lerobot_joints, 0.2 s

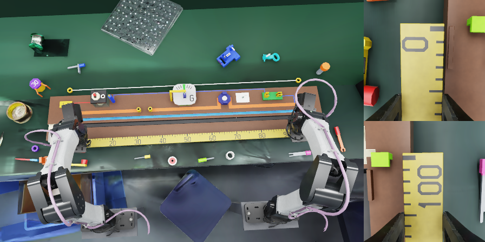R joints -16 101 62 -44 19 73, 299 -449 64, 2 -34 -94, -100 0 -2, 33. L joints 12 100 61 -46 -20 -78, 296 430 64, 1 35 -94, 100 0 1, 34. Camera 81 24 1084, 27 -1 -96, -5 -100 0
{"right_j1.pos": -15.8, "right_j2.pos": 100.9, "right_j3.pos": 61.6, "right_j4.pos": -43.8, "right_j5.pos": 18.9, "right_j6.pos": 73.3, "right_grip.pos": 37, "left_j1.pos": 11.8, "left_j2.pos": 100.5, "left_j3.pos": 61.4, "left_j4.pos": -46.1, "left_j5.pos": -19.8, "left_j6.pos": -77.5, "left_grip.pos": 38}

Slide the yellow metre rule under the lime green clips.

{"right_j1.pos": -15.2, "right_j2.pos": 104.4, "right_j3.pos": 64.3, "right_j4.pos": -47.1, "right_j5.pos": 20.2, "right_j6.pos": 74.0, "right_grip.pos": 0, "left_j1.pos": 11.6, "left_j2.pos": 105.0, "left_j3.pos": 65.0, "left_j4.pos": -49.2, "left_j5.pos": -20.5, "left_j6.pos": -77.7, "left_grip.pos": 0}
